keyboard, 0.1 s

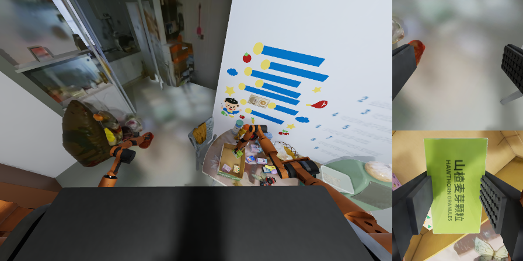R 379 898 470, 0 100 0, 88 0 47, 37. L -403 698 500, -2 65 76, 100 2 1, 73. Base. Camera 1059, 0 78 62, 100 0 0

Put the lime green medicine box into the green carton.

R> f13 w1 x6
